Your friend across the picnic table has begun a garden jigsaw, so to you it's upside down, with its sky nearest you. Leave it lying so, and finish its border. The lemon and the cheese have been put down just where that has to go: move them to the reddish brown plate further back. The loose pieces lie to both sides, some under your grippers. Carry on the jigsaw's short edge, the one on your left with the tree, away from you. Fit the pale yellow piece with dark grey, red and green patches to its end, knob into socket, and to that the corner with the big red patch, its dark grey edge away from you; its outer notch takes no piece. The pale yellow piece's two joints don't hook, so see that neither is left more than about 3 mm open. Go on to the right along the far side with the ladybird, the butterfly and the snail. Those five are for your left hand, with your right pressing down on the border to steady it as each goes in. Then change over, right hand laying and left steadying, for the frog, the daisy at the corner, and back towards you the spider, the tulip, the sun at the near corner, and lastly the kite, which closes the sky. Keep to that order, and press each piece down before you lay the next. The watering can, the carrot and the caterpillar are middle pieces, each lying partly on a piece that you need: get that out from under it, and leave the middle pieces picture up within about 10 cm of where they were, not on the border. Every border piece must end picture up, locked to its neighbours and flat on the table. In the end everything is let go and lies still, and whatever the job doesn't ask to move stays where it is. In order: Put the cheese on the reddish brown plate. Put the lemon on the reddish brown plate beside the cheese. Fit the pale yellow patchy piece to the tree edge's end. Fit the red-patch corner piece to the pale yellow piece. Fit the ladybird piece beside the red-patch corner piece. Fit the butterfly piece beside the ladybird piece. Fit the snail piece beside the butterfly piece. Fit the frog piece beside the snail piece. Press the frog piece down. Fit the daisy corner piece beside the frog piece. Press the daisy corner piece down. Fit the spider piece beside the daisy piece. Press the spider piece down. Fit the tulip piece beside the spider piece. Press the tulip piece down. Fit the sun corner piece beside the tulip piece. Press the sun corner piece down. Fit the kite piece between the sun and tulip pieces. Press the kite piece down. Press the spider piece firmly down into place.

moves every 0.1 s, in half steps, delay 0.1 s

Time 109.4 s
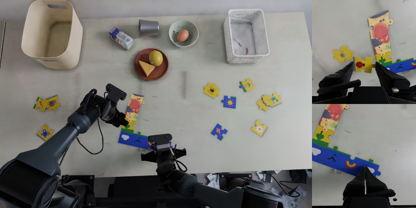C578 R504705251494592539599502511000 L457698281501600502583501444063

R506508497 L552508516497552503500
R504508499 L554508514497552503500
R506508500 L554506514496550501500
R507508499 L552506516497552500500
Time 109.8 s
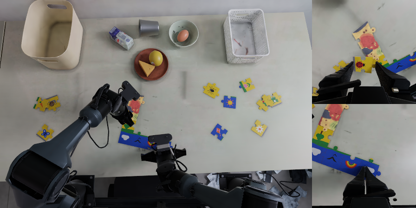C578 R504705251494592539599502511000 L465698285501600502564501423063

R506508497 L552508516499552501500
R506508497 L552508516499552501500
R506508500 L554508514496550501500
R506508500 L552508513496552501500
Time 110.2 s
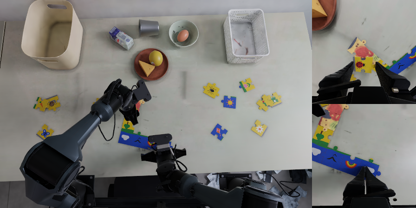C578 R504705251494592539599502511000 L473698289501600502539502408063

R506508497 L552508513497552503500
R506508497 L552508513497552503500
R504508499 L551512512496550501500
R506508500 L545514512496544501500
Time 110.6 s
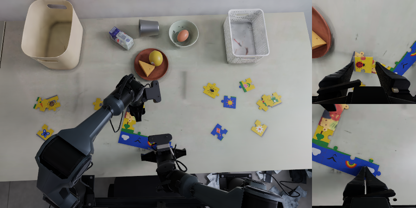C578 R504705251494592539599502511000 L482698293501600502511502401063

R506508500 L537516506496534501500
R506508497 L530518502497532500500
R506508497 L525520500497532500500
R506508497 L521520499497530500500
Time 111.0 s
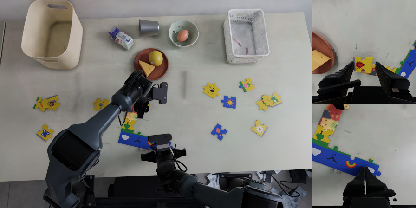C578 R504705251494592539599502511000 L487699296500600502490502400063

R506508500 L520518497497524500500
R506508500 L514516492497514500500
R507508499 L513518487497506500500
R506508497 L510518487
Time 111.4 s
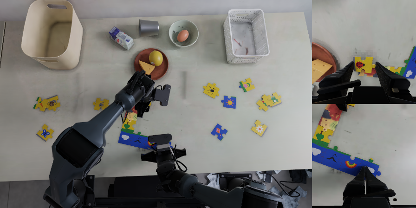C578 R504705251494592539599502511000 L488701297500600502479502402063

R506508497 L510520487
R506508497 L507520487
R506508500 L507520487
R506508500 L507520487
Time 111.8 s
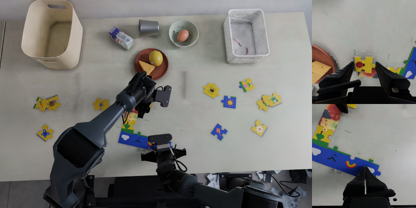C578 R504705251494592539599502511000 L489701296500600501478501402063

R504508499 L507520487
R506508497 L506518489
R506508497 L507516490
R504508499 L506516492
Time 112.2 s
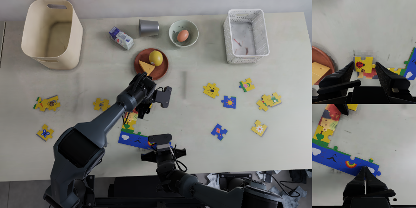C578 R504705251494592539599502511000 L489702296500600501478501403063

R506508500 L506514492
R506508500 L506512492
R506508497 L503508494
R506508497 L503504497
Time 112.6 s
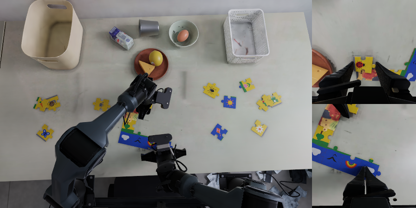C578 R504705251494592539599502511000 L490704295500600500477500403063

R506508497
R506508500
R506508500
R506508497
R506508497
R506508497
R506508500 L501500499
R506508500 L503502497
R504508499 L504504496500502500500
R506508497 L503504494
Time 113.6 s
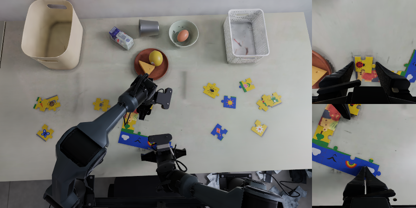C578 R504705251494592539599502511000 L490704295500600500478500403063

R506508497 L503504494
R506508500 L503504494
R506508500 L503504497
R506508497 L500504497
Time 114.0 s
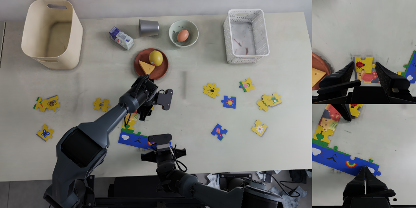C578 R504705251494592539599502511000 L491705294500600500477500403063

R506508497 L499504499
R506508497 L499506499
R506508500 L500506500
R507508499 L500508500
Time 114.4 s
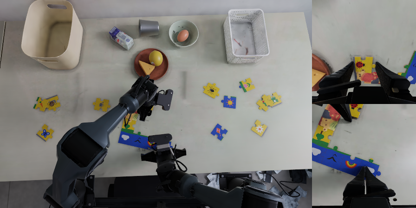C578 R504705251494592539599502511000 L491705294500600500477500403063

R504508499 L500506500
R506508497
R506508497
R506508500
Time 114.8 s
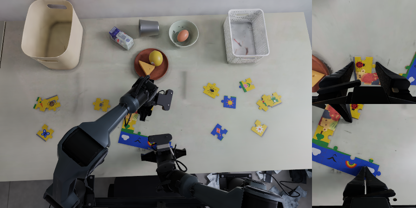C578 R504705251494592539599502511000 L491706294500600500477500403063

R506508500
R506508497
R506508497
R506508497
R506508500
R506508500
R507508499
R506508497
R506508497
R506508497 L499500499500502500490
R507508499 L499498499
R506508500 L499498499499502501510
R506508500 L499498499499500501510
R506508497 L499498499499500501506
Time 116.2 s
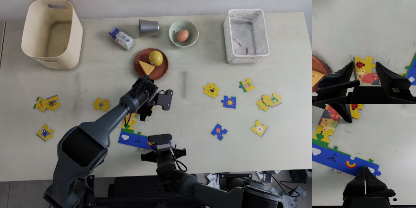C578 R504705251494592539599502511000 L491706294500600500477500403068

R506508497
R506508497
R506508500
R506508500 L500478500
R507508499 L500456500
R506508497 L496460507
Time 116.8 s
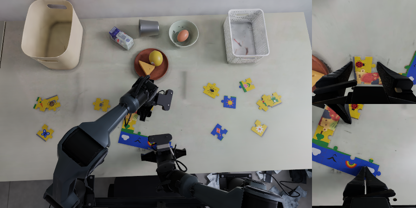C578 R504705251494592539599502512000 L490706294500600499477499403071

R506508497 L491470517
R507508499 L493486516503500497460
R507508499 L494498511503500497460
R506508497 L496504510503500497460
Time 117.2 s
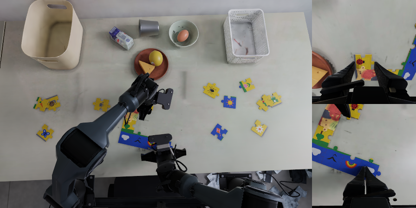C578 R504705251494592539599502512000 L490703294499600499476499403047

R504508499 L497510508503500497480
R506508500 L499510507501500499493
R507508499 L499506507
R506508497 L497502506
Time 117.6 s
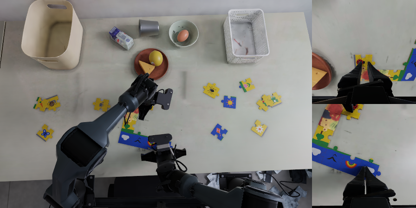C578 R504705251494592539599502512000 L490704294499600499475499403017

R506508497 L499498507
R507508499 L499498507
R506508500 L499498507
R506508500 L499504507
R506508497 L500508506
R506508497 L499514501
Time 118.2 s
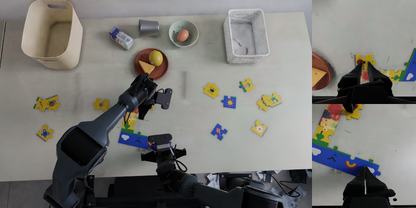C578 R504705251494592539599502512000 L490705295500600499476499403017

R506508497 L497518497
R506508500 L496514496
R506508500 L497510497
R506508497 L497510497
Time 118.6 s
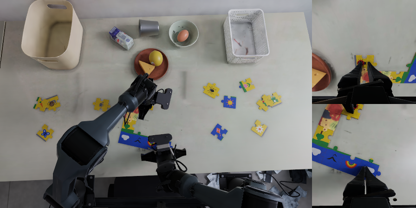C578 R504705251494592539599502512000 L490706295500600500476500403017

R506508497 L497510497
R506508497 L497510497
R507508499 L497510497
R506508500 L497510497
R506508500 L497510497
R506508497 L497508497
R506508497 L497508497
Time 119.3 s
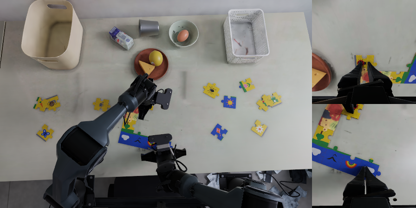C578 R504705251494592539599502512000 L490706295501600500476500403017

R506508497 L497508497
R506508500 L497508497
R507508499 L497508497
R506508497 L497508497
R506508497 L497482497
R506508500 L496458496
R507508499 L496458496
R506508497 L499458499
R506508497 L489458500503482500540
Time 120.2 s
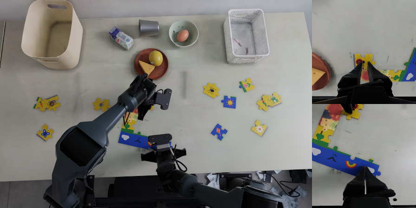C578 R504705251494592539599502512000 L489705294500600499476499403017

R507508499 L475460497503466497540
R506508500 L453466493503452497535
R506508500 L439474490501448499516
R506508497 L438478488503446497506
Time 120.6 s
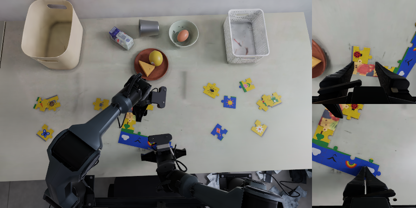C578 R504705251494592539599502512000 L483702292499600498493498400064

R506508497 L438480488504448499500
R506508497 L438480488506448497500
R506508500 L439480490506448497500
R506508500 L436480490504448499500
